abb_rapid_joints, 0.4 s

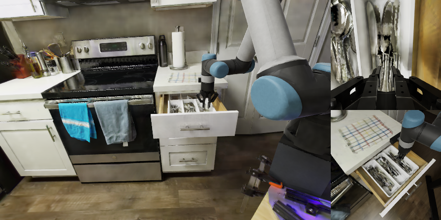R joints -213 -52 117 -155 -90 12, 512 -175 -101, -1 0 -100, -71 -70 1, 18. Camera -9 607 355, 67 -58 -46, -67 -74 -6
MoveAbsJ [-213.0,-51.6,117.1,-154.9,-90.2,12.5], vmax, fine, tool0;
g_MoveTo 18.1;

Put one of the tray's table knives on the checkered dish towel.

MoveAbsJ [-213.1,-49.5,116.8,-157.2,-90.2,13.0], vmax, fine, tool0;
